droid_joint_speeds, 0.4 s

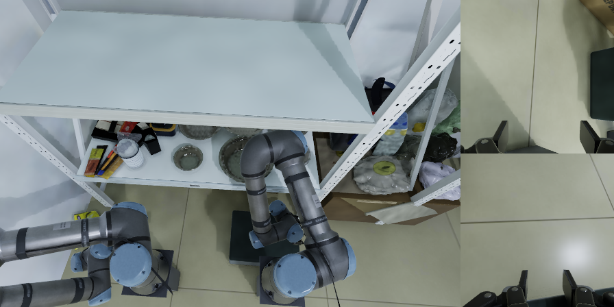R joints -68 -166 -141 9 65 123, 229 -425 -308, -24 -55 -80, -97 16 19, 40. L joints 21 -159 -144 -12 86 102, 121 362 -271, 32 -64 -70, 5 -73 69, 75. Camera -88 -47 1029, 52 2 -85, 6 -100 2

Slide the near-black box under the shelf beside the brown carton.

[0.17, 0.04, 0.00, -0.12, 0.09, 0.16, 0.54, 0.06, -0.03, 0.03, -0.03, 0.01, 0.04, 0.15]
